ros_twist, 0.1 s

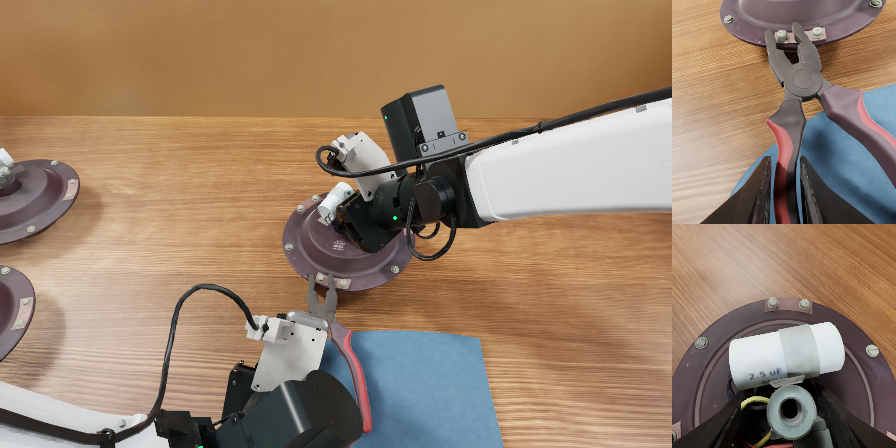R 415 -2 87, 47 52 -72, 75 -66 1, 39. L 228 55 43, 82 -11 -57, -21 -97 -11, 18. Camera 1 -1 531, 67 3 -74, 3 -100 -1

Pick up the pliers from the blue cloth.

right_twist: {linear: {x: 0.000, y: 0.000, z: 0.000}, angular: {x: 0.00, y: 0.00, z: 0.00}}
right_gripper: {position: 0.031}
left_twist: {linear: {x: 0.003, y: 0.001, z: -0.005}, angular: {x: 0.01, y: 0.03, z: -0.01}}
left_gripper: {position: 0.036}
